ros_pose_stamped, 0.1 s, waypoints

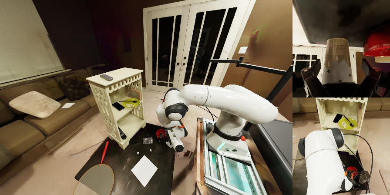R 338 -191 65, 33 -79 -51, 92 38 1, 85. Camera 255 553 967, 40 -76 -51, -90 -44 -4
pose: {position: {x: 0.3383, y: -0.1911, z: 0.0650}, orientation: {x: 0.485, y: 0.722, z: -0.272, w: 0.411}}
gripper: {position: 0.0852}

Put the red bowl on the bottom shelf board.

pose: {position: {x: 0.3581, y: -0.1447, z: 0.1014}, orientation: {x: 0.404, y: 0.777, z: -0.243, w: 0.418}}
gripper: {position: 0.0258}
